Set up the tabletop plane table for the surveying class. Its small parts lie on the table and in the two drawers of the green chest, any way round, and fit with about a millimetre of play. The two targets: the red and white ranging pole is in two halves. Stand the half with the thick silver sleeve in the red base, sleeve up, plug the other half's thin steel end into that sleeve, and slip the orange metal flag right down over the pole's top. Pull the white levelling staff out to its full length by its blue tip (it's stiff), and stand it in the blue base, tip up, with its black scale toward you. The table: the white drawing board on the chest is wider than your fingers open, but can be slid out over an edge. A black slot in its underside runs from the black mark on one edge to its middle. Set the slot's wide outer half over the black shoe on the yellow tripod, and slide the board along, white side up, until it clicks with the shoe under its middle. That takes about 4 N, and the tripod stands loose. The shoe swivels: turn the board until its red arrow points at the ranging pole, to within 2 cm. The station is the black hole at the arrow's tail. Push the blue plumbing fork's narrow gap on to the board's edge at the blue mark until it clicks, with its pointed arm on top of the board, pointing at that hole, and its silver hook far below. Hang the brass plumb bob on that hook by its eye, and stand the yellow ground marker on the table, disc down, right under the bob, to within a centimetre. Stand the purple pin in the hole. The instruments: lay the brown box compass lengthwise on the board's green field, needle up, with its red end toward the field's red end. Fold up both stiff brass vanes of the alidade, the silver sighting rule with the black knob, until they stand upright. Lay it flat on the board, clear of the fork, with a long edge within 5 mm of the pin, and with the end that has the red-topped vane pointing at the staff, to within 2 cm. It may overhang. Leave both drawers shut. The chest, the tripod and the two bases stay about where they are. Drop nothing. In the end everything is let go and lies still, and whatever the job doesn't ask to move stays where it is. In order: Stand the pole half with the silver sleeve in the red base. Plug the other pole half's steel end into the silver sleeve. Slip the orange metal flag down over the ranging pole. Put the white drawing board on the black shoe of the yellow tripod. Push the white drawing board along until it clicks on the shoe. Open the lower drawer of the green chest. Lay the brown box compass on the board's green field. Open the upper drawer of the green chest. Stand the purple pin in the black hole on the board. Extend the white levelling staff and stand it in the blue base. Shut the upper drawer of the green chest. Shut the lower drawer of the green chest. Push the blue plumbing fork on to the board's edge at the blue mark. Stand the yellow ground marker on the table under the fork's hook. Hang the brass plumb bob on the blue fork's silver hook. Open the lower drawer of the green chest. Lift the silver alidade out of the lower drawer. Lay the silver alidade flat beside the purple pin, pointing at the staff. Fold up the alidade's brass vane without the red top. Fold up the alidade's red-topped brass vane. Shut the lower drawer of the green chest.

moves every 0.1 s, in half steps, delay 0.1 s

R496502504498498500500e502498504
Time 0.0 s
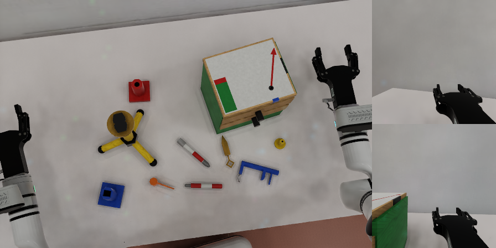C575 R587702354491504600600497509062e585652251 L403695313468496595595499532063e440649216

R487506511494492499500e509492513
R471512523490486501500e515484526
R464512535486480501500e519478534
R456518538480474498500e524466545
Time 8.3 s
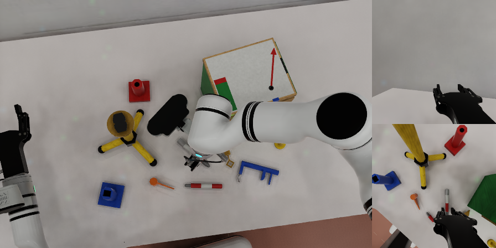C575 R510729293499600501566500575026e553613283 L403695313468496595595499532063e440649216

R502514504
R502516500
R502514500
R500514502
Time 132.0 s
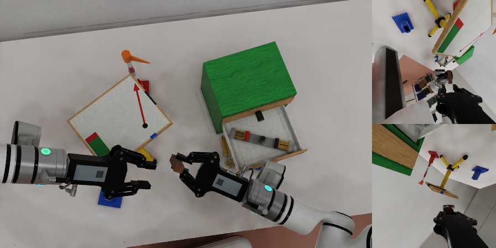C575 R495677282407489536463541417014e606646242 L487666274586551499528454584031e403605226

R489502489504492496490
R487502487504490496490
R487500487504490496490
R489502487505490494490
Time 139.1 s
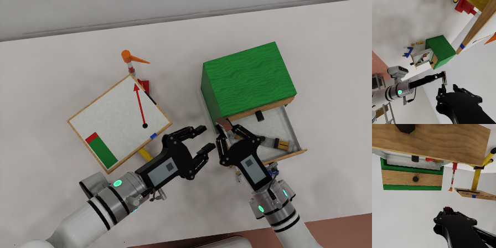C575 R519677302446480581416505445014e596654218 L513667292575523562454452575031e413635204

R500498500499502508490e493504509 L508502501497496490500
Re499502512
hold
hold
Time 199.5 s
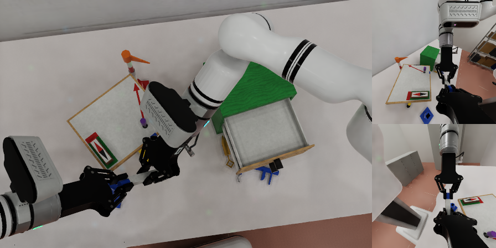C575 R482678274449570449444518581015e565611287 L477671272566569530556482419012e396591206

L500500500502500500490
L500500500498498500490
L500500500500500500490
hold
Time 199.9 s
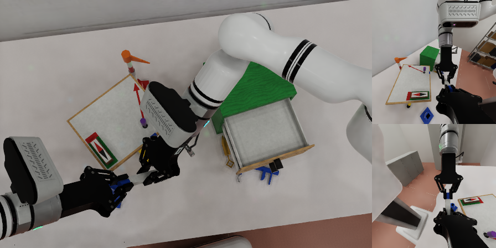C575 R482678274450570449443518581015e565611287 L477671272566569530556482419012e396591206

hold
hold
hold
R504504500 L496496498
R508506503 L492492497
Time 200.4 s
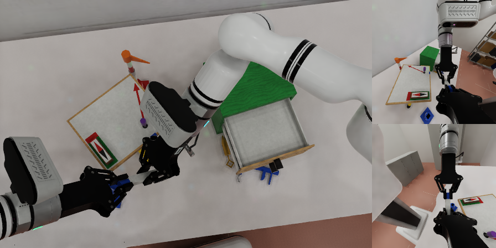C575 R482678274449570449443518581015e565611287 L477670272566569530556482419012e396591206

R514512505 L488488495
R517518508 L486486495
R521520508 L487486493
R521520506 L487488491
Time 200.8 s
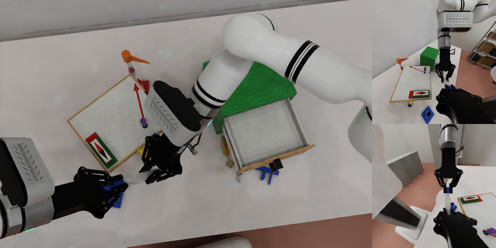C575 R484680275449569449443517581015e566612286 L474668271566569530556483419012e395590203

R516514504 L491492493
R514514503 L492494495
R516516506 L490492495
R516516506 L490492495
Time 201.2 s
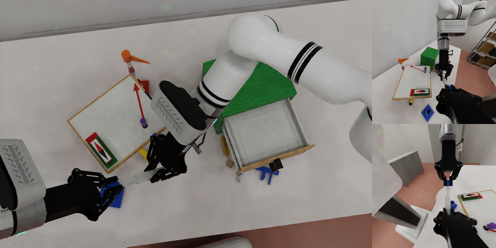C575 R485682276449569449443517581015e567613286 L473666270566569531556483419012e395588201

R514514503 L492494495
R512512503 L492494495
R512512503 L494496495
R512512503 L496498496
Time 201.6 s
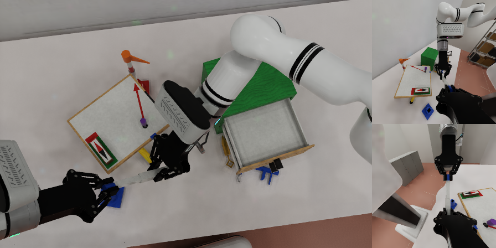C575 R486683276449569449443517581015e567614286 L472665270566569530556483419012e395587200

R512510503 L496498498
R510508503 L496498498
R510508503
R508508503
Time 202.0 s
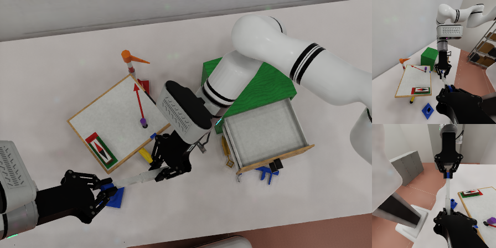C575 R487684277449569449443517581015e567614286 L471664269566569530556482419012e395587200

R508508503
R508506503
R506506503
R504504500
R504504500
R504504502
R504504502
R504504502
R504504502502500500514
R504504502502500500513
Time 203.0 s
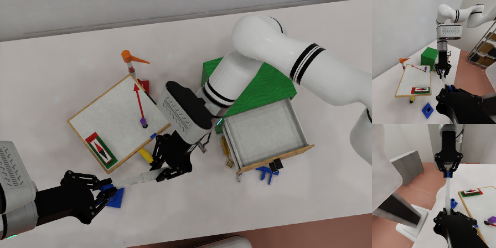C575 R488684277449569449443517580016e567614286 L471664269566569530556482419012e395587200

R504502502500500500510
R490490497
R492492497
R494496497
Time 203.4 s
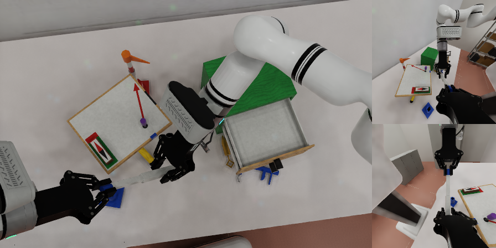C575 R489685277449570449443518581026e568614286 L471664269566569530556482419012e395587200

R496498498
R504490504
R511482513
R520472522
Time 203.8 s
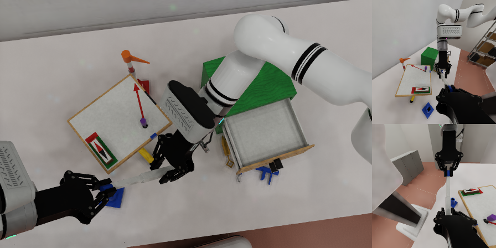C575 R489683278449569449443518580026e568613286 L471664269566569530556482419012e395587200

R523468527
R531474527503508494500 L492502497494494501490
R539482528503516488500 L483504494487488505490
R551494529506524483500 L473508489483482510490
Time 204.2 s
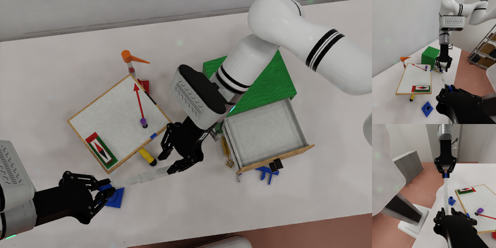C575 R494678282449571452448520583026e574609287 L469665268564571530560479423012e396584200

R557502530506530479500 L465510488481478512490
R559502528506532481500 L461508490483478512490
R559502530508534483500 L461508492483478512490
R559502530508534483500 L463508490482476514490
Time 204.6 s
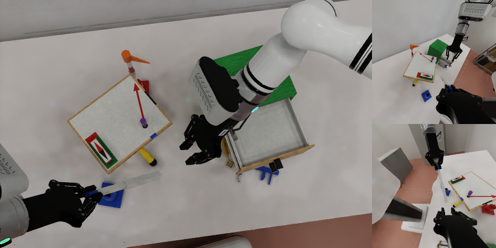C575 R505678287450580466472523593026e588603286 L462667266553580529574473439012e397575200

R559502530508532483500 L463508490484476514490
R559502530508534485500 L463506492487476513490
R559502528508536485500 L461508492485476512490
R559502528507534487500 L463506490486476515490
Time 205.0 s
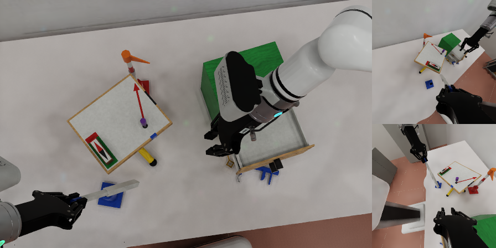C575 R516678292454587481500521598026e600595283 L455670263540588527587473459012e400567202

R557500528507534487500 L465506490486476515490
R559502528507536489500 L467508493491478513490
R559500528509536489500 L469512493491478511490
R561500528509536491500 L482516496495488508490
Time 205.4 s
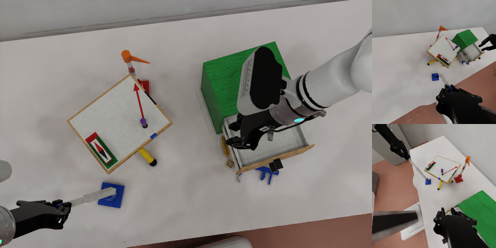C575 R527678296458591497528516595026e608587278 L448672261528593525595477479012e402563204

R557498528511536493500 L492518501
R560500526511538493500 L500512498
R558498526511534493500 L500504498
R558498526511534495500
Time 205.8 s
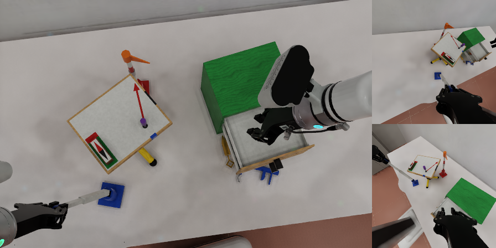C575 R538678301464592513553509584026e613579271 L447674261526593525596479480012e402563205

R558498526510536497500
R558498524512534499500
R558498524512534499500
R560500522512534499500
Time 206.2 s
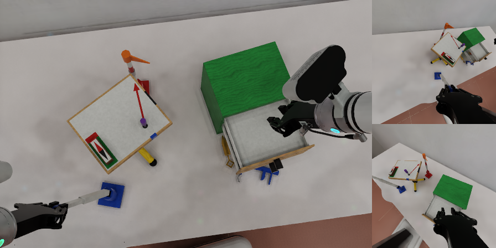C575 R549677306470591529574503567026e617574266 L447674261526593525596479480012e402563205

R554500522512530499500
R535502512506518499500
R529500511506516501500
R531500511508518503500
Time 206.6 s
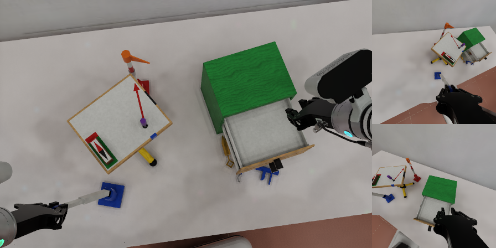C575 R556677310475588540585501552026e620574262 L447674261526593525596479480012e402563205

R533502509506516501500
R527502507504514500500
R517500506504508500500
R518502504502506498500
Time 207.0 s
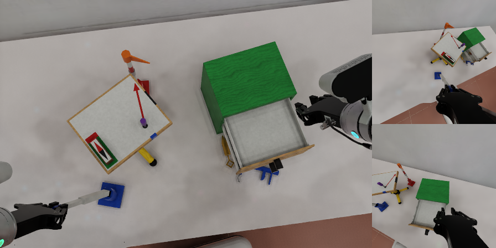C575 R561677311477586545590500544026e622575260 L447674261526593525596479480012e402563205

R517502506502510500500
R517500506504510500500
R516502504504508500500
R514502501502508500500
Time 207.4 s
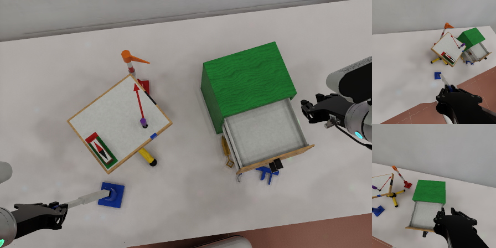C575 R564677313480585549592500538026e623576258 L447674261526593525596479480012e402563205

R510502501
R504502500
hold
hold
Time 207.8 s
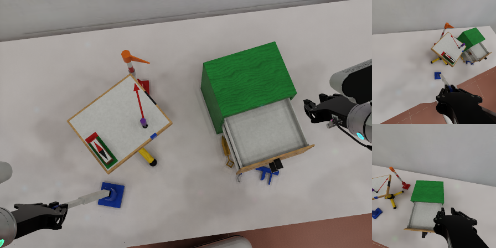C575 R565677313481585549593500536026e624576258 L447674261526593525596479480012e402563205

L502500502500504500490
L502500502502506500490
L502504502
L502508500
L502510500
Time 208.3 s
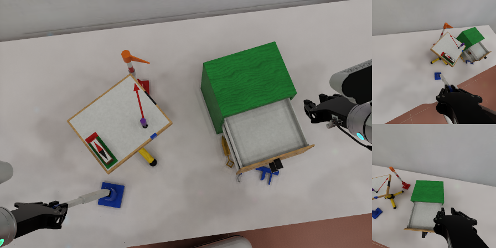C575 R565677313481585549593500536026e624577258 L447675261526593525595479478012e401564205

L502508500
L502506500
L500506502
L500504500
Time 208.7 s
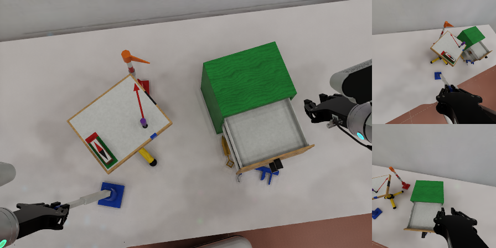C575 R565677313481585549593500536026e624577258 L447677261526593525595479477012e401565206

L496502500
L496502498
L494502499
L494500499
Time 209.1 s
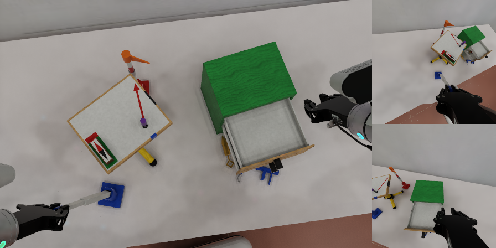C575 R565677313481585549593500536026e624577258 L446677260526593525595479477012e401565206

L494500497
L502500502498502504490
L505500507495502508490
L509498509493504509490
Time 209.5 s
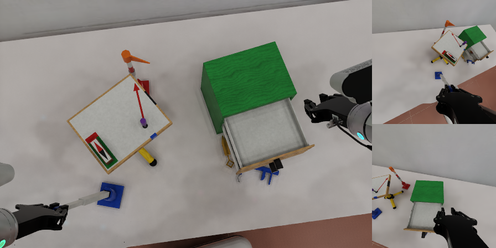C575 R565677313481585549593500536026e624577258 L446677261524594523596480479012e401565207

L507500507495504506490
L507500507497504506490
L507500507495502506490
L511500509495504508490
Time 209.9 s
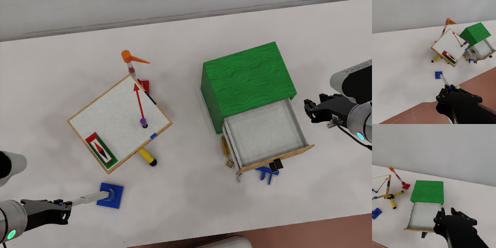C575 R565677313481585549593500536026e624577258 L448677262521596520596484479012e402566213

L511500509493502507490
L511500509493504507490
L511500509493502507490
L511500509493504507490
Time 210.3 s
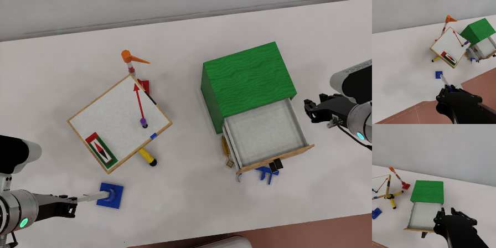C575 R565677313481585549593500536026e624577258 L450677264516597515597487480012e404567220

L509500507495504506490
L509500507495502506490
L509502507495502508490
L511502509493502507490
